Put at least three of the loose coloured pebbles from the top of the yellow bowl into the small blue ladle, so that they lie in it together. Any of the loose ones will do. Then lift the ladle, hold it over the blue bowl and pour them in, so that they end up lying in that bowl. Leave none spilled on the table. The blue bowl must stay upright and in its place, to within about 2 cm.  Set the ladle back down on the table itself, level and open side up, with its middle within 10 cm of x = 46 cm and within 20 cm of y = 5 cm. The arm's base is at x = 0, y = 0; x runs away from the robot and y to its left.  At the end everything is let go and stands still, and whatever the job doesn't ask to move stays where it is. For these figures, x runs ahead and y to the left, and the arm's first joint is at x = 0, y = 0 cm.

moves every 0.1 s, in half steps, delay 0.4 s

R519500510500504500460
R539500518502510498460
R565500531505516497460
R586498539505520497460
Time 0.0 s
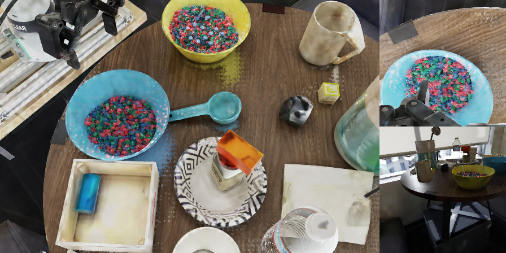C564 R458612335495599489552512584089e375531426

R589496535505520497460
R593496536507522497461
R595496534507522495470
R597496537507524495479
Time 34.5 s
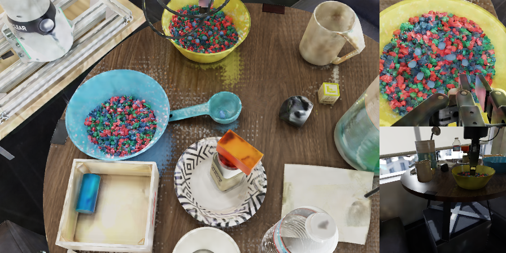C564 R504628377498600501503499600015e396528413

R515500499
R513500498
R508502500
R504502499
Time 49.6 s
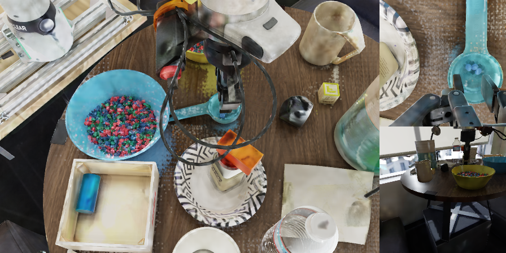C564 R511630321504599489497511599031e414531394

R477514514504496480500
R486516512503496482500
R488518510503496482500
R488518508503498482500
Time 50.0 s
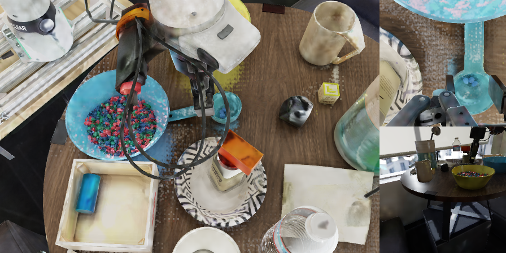C564 R504629321514599497496503600042e407529397

R489518506503498482500
R489514504501498484500
R489508504500498488500
R489504504498498491500
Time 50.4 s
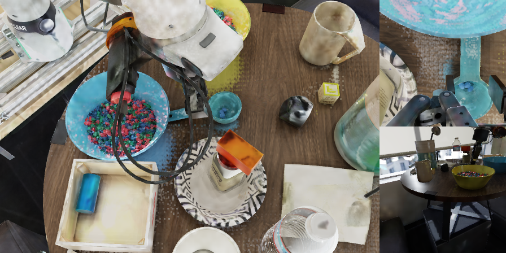C564 R503631322520598500496500600042e405529398

R491500504498498491500
R493498505497498493500
R493498505497498493500
R491498504497500493500
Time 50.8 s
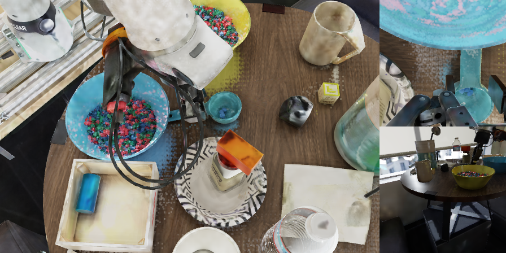C564 R502634322524597503495498600042e405529398

R491498504497500493500
R491498504
R493498503
hold
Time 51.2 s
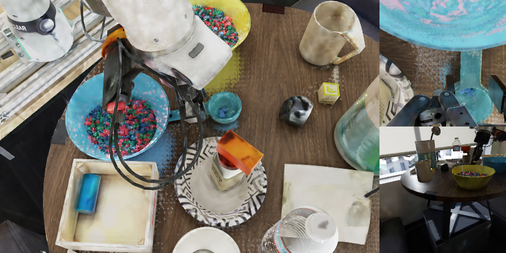C564 R502634322525597502495499600042e405529398

hold
R503500496
R503502496
R503502496
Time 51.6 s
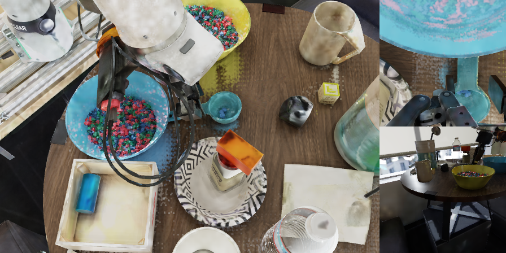C564 R501633323527596501495500600042e403529400

R505502497
R505502497
R505502497
R505502497
R505502497
R505502497
R505502497
R505500497
R505500497
R504498499
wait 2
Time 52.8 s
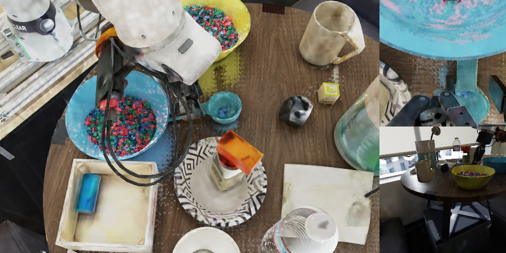C564 R501634323527596501495500600042e403529400

hold
hold
hold
R500510502500500498500
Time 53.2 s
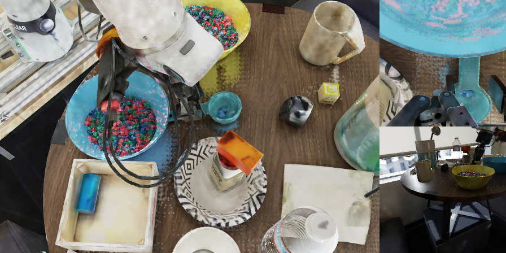C564 R501633322528596501495500600042e403529399

R500518502501500496500
R500524502501500494500
R498528502
R493530503
R491528502
R491526502
R491522504
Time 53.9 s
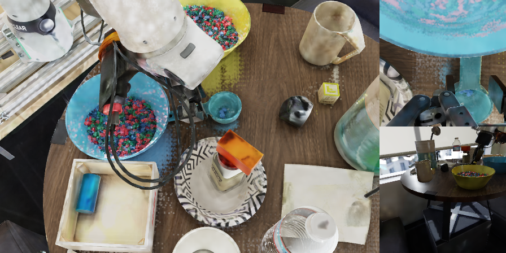C564 R502635322529596502495499600042e404529399

R491516504
R491510504
R491506504
R491504504
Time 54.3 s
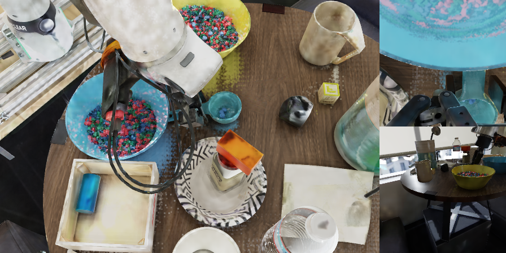C564 R502638322530595502495499600042e405529398

R491504504
R493500505
R495498505
R495494503
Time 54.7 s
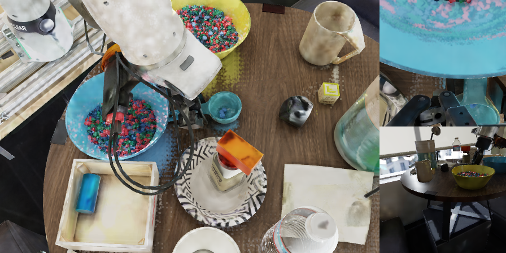C564 R502640322530595502495499600042e406529397

R497494504
R497494504
R499496504
hold
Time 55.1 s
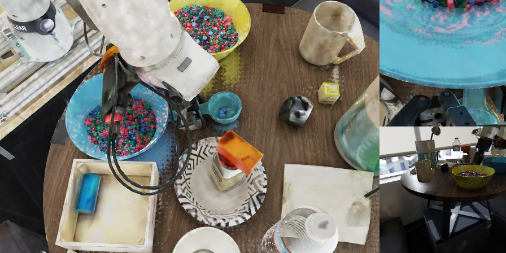C564 R502641322530595502495500600042e406529397

hold
hold
hold
R500502498500500500460
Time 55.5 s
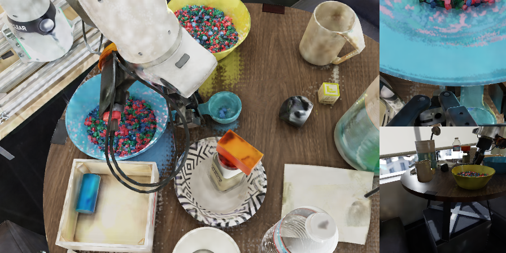C564 R501640322530595501495500600042e405529398

R500502498500500500460
R500502498500500500462
R502502498500500500471
R502502498500500500478
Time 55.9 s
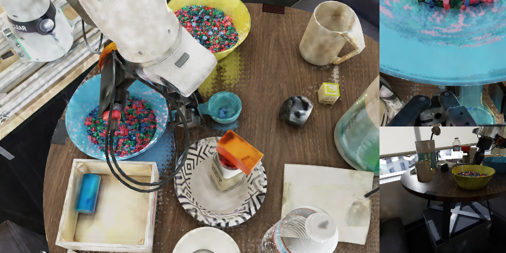C564 R501640323530595501495500600040e405529398

R502502498500500500479
R502502498500500500479
hold
hold
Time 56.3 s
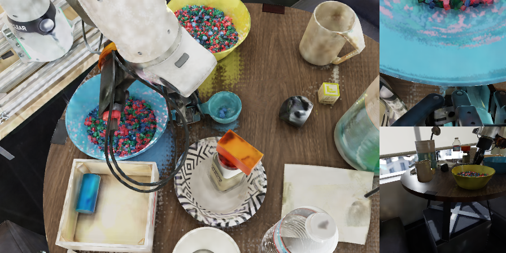C564 R501640323530595502495500600021e405529398

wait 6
R516488503
R531474508
R542438512
R546404513
R529386508492494509490
R504380503481488517490
R472390497471484525490
R448402496464482528490
R426422494462480529490
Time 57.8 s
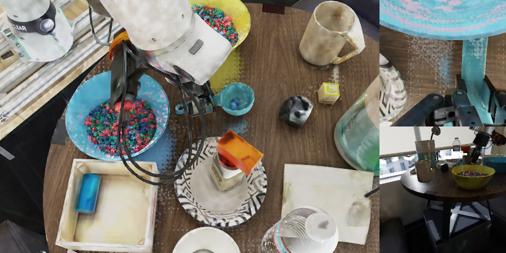C564 R507633324532595501493501600021e405529399

R408436491460480529490
R394454488460480531490
R384466488460480531490
R380474489458478531490
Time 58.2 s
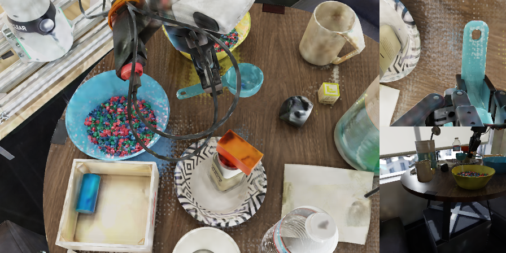C564 R507619323524597491482514597021e401528403

R378478491458478531490
R378478491456476530490
R380478489454476528490
R380480487454474528490
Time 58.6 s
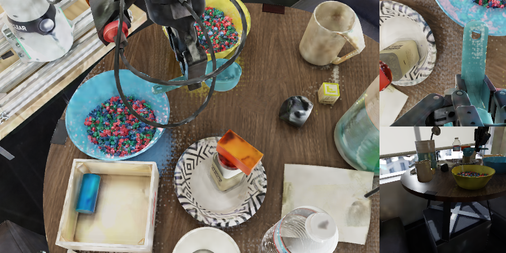C564 R496613321513596474468529590021e394528410

R384482488456476526490
R408484493466482520490
R420486493468484516490
R428488492471486515490
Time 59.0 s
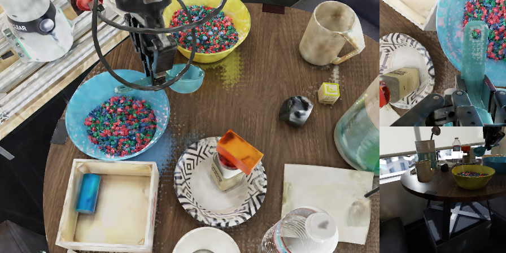C564 R482611319504590458452539578021e387528418

R432490491471488515490
R438490492475490514490
R450488495480492510490
R456486494482494509490
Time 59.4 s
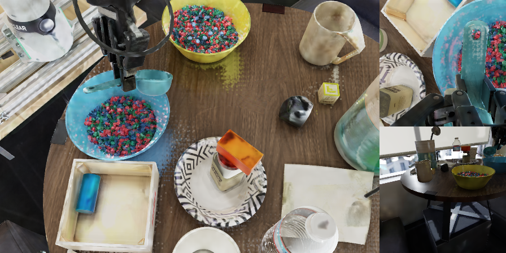C564 R471611318501583445440545566021e380530427

R459486492482494507490
R459488490482496507490
R459488490482496507490
R459488490482496507490
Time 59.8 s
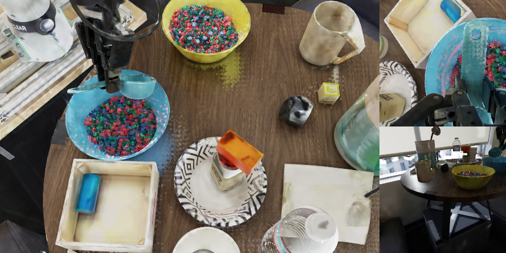C564 R465611317500579438434546559021e377532432

R465488491482496507490
R471486494485498505490
R474484495489500504490
R479482494489502502490
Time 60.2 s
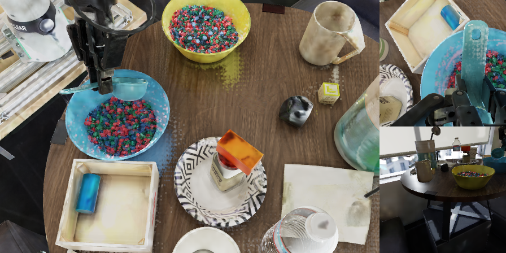C564 R462612317500576435431547555021e376533434

R481482492489502502490
R481484492491502502490
R483486495492502500490
R488490498
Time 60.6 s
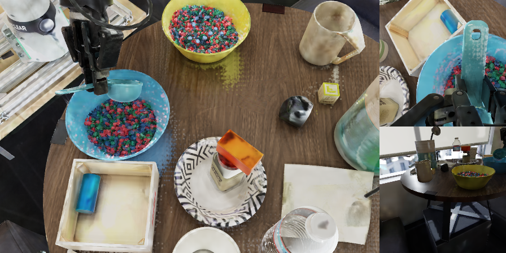C564 R461612317500574433429547552021e375534436

R494494499
hold
hold
R504504499
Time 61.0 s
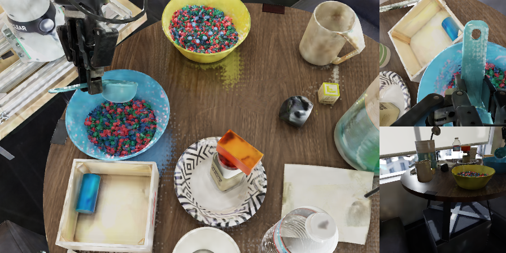C564 R459611316499572431429548551021e375535438

R504504499
R502502498
R502502498
R502502498
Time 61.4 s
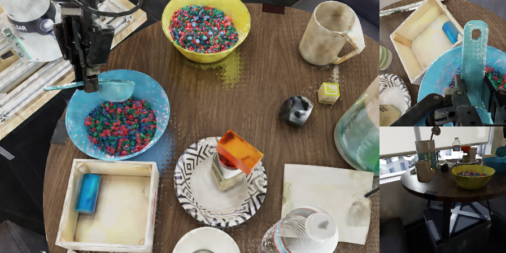C564 R458610316500571429429549550021e374536440

R502502498
R502502498
hold
hold
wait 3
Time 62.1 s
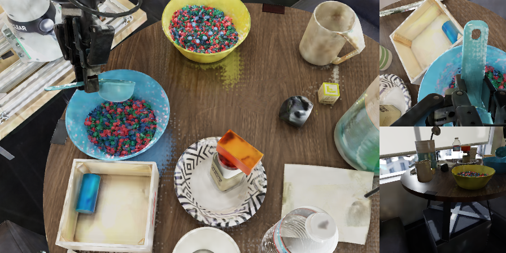C564 R458610316499571429429549550021e375536440

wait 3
R502496498484500501490
R501494496467500504490
R498494498455500504490
R493498505448502504490
R484496507444502504490
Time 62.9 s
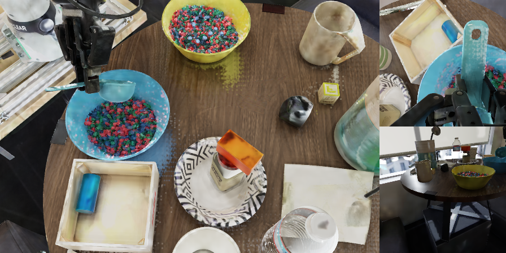C564 R458610316500571429429550550021e375536440

R480488508442502505490
R477482506440502505490e559546587
R477478506440502503490e554546578
R477470504440504503490
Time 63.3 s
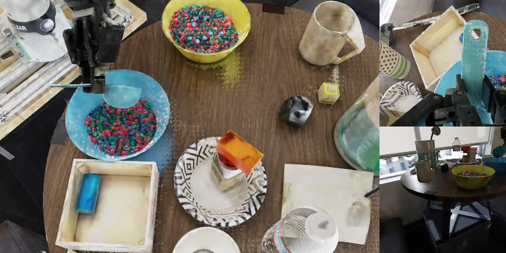C564 R461609314499554416428558538021e382536445

R477464504438504503490
R479456502436504504490
R481452503436504504490
R481444503436504502490
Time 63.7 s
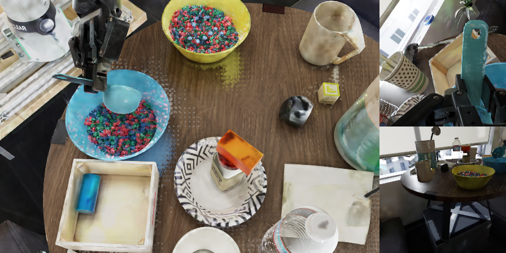C564 R461608315499529404426565520021e391540454

R483436503436502502490
R485432501436502504490
R485432501438502505490
R488432500440502505490
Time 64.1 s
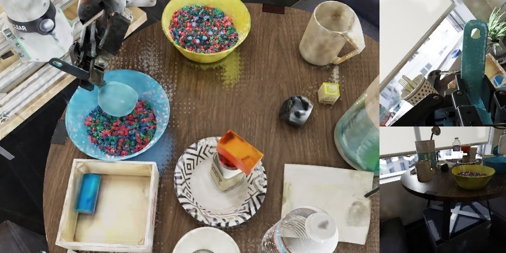C564 R460604315498500400425567502021e399543458

R490430500440500505490
R494448499456500504490
R496466499473500501490
R500480500486500499490
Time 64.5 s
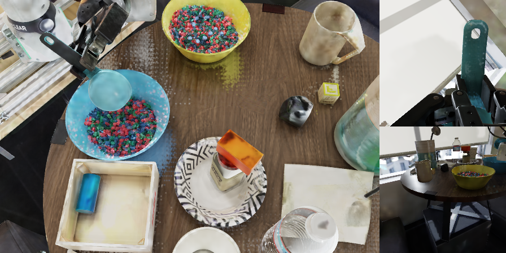C564 R459595315498470405424563482021e407546460

R502482502492500500490
R500486502494502501490
R498486502494502501490
R498490500
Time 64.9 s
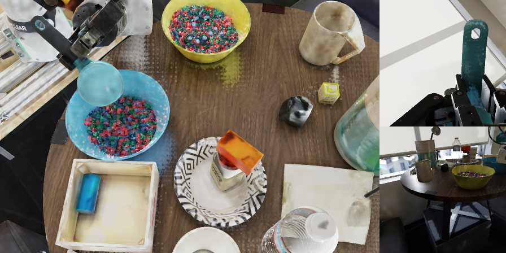C564 R458589315498452412424557470021e417548460

R498494500
hold
hold
hold
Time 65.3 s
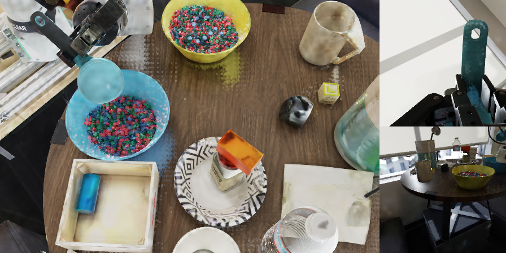C564 R458588316499450413424557469021e417549460

hold
hold
R506504501509500498490
R513508505517500495490
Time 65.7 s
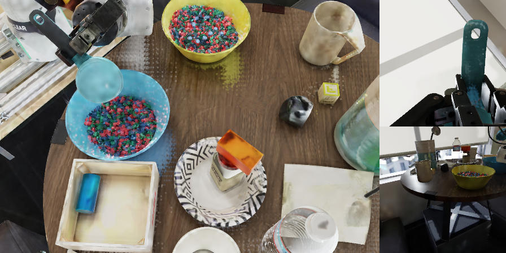C564 R458587315498449414423556469021e417549460

R525514507534500490490
R532520512545500488490
R540522516553500488490
R541524518556500486490
R541524518556500486490
R541524518555500488490
R543526518555498488490
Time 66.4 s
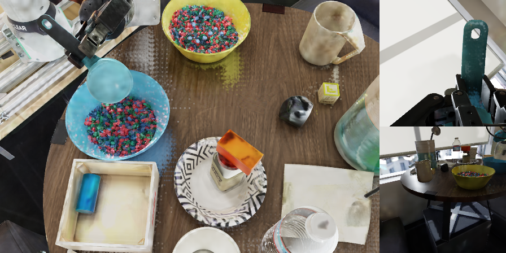C564 R462589315497462408426564476021e411547460

R543528518557498488490
R545530519558496487490
R547532519559496487490
R551534520559494487490
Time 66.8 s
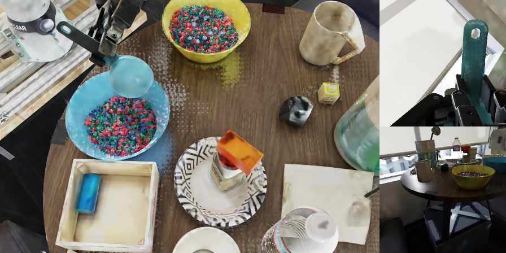C564 R468592317494487401432573494021e401544459

R553536520559494489490
R555538519559492489490
R555540519559492489490
R557538521559492487490
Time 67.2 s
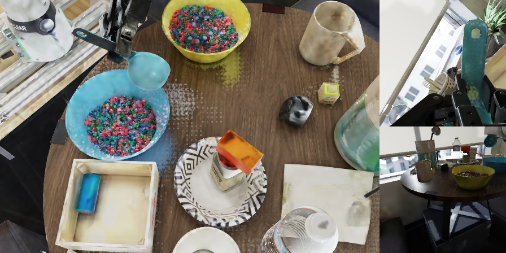C564 R473594319493513401438577514021e394541455

R557538521559492487490
R561536522559492487490
R561536524559490487490
R561536524559490489490
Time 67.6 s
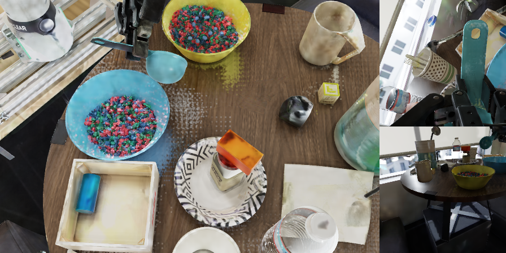C564 R478597321496538408444575534021e390537447

R559536523557492488490
R556534525557492488490
R556534527557492488490
R556532527557492488490
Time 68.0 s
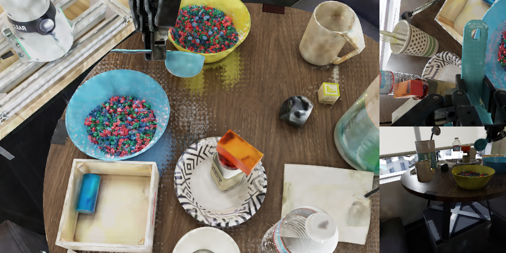C564 R485600323501562422450568553021e388533437

R556532527557492490490
R556534527557492490490
R556536527557490488490
R552540526557490488490
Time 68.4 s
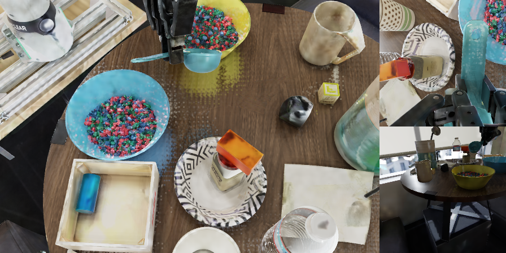C564 R491604325508580441454556570021e388530427

R548542525555490488490
R542546524556490486490
R540546526556490486490
R532548524556492486490
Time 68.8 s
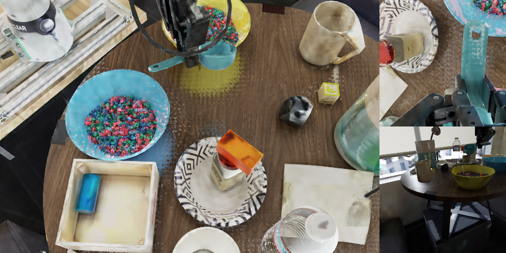C564 R497608327514592464458538582021e391528418

R528548522554492486490
R523564519541492489490
R517578517528490491490
R513582519519490496490
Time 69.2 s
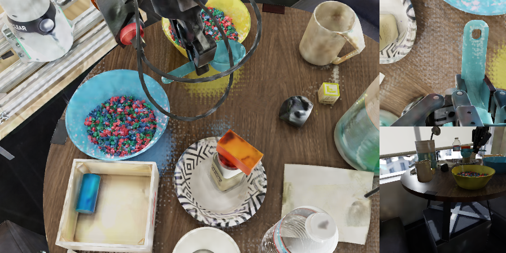C564 R501614329522597490459518589021e395527410

R510578520511492496490
R507568518505494495490
R505558517503494494490
R501548516501494494490
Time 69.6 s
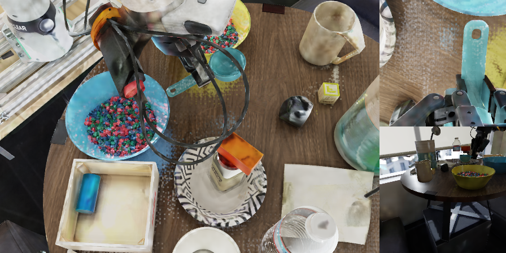C564 R502623329526596509459502591021e400528403

R501538516501494496490
R501532516499496496490
R501530516499496496490
R501530516499496496490
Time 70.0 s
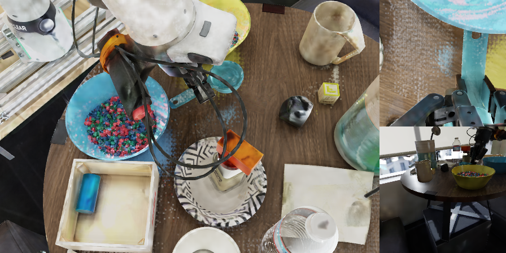C564 R503632330526596513458499591021e404529399

R503530517501494496490
R503530517501494496490
R505524517501494496490
R503520517501496496490
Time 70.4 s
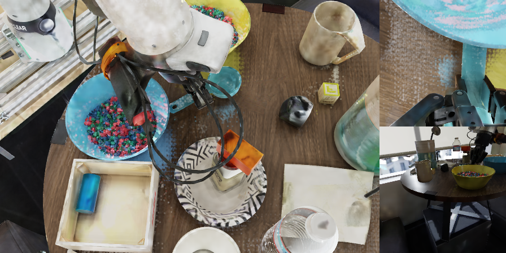C564 R502636329526596513458499591021e405529398

R503514517499496494490
R503510517499496494490
R503510517499496496490
R503510517501494496490
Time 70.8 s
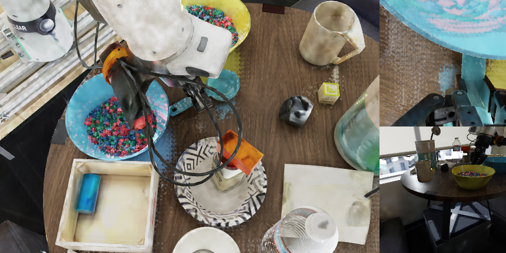C564 R502638330526596513458499591021e406529398

R501508516
R500504510
R497502507
R497502506
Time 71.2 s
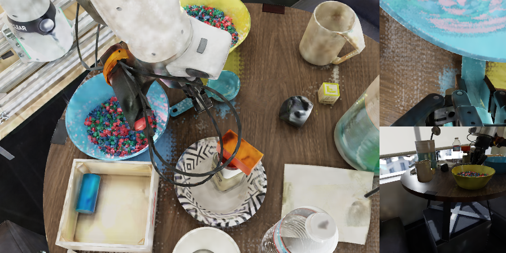C564 R502639330526596513458499591021e406529397

R497502506
R497502504
R497502504
hold
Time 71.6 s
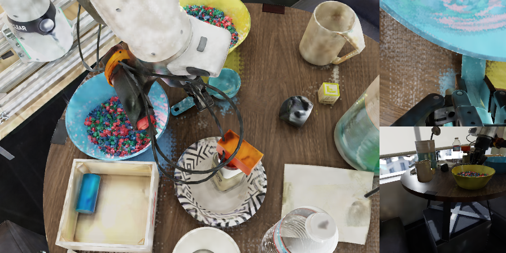C564 R503639331528595514456500590021e406529398

hold
R498502502500500500515
R498502502500500500515
R498502500500500500515
R502498498498500500507
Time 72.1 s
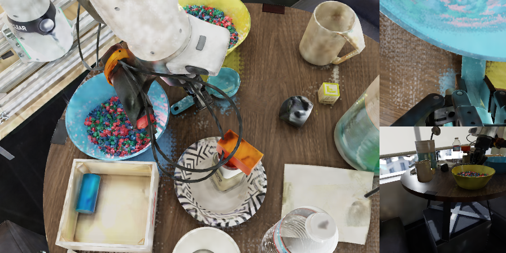C564 R503640331528595514456500590021e406529398

R505492493
R507490493
R505490495
R505492497
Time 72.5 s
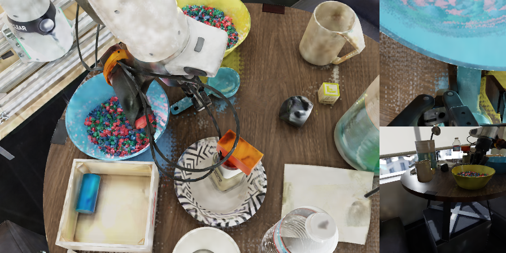C564 R502641332527595515456499590036e405529398

R505494497
R502498498
hold
R502484498
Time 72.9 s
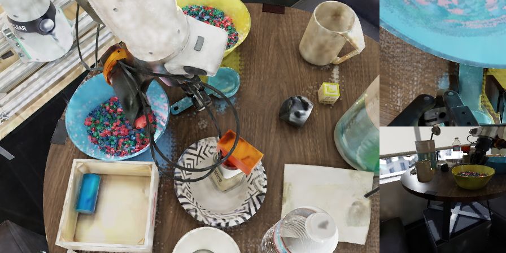C564 R502640332528595514456500590035e405529398

R502470498
R500442498
R496420501
R491400502503502505524
R488388500503504505524
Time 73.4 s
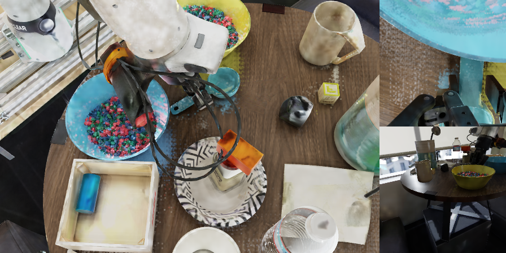C564 R503639332528595513456501590035e405529399

R486396499503504507521
R484412497503504507512
R484448497503504507500
R486478497502504509500
